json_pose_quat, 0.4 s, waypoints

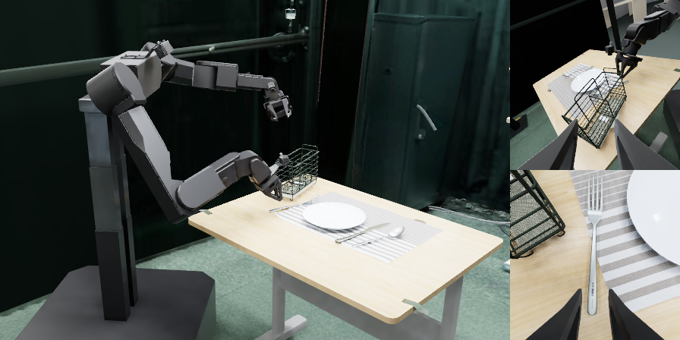R 451 23 54, 49 31 -81, 53 -85 -1, 26. L 444 372 234, 25 -95 -21, -93 -18 -32, 36. Camera 560 -1767 802, -10 93 -34, 99 10 0
{"right": {"position": [0.451, 0.023, 0.054], "rotation": [0.088, -0.916, -0.260, -0.292], "gripper": 0.026}, "left": {"position": [0.444, 0.372, 0.234], "rotation": [0.296, 0.530, -0.570, 0.554], "gripper": 0.036}}

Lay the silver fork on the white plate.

{"right": {"position": [0.451, 0.027, 0.031], "rotation": [0.076, -0.919, -0.247, -0.297]}, "left": {"position": [0.444, 0.371, 0.234], "rotation": [0.293, 0.531, -0.571, 0.553], "gripper": 0.037}}
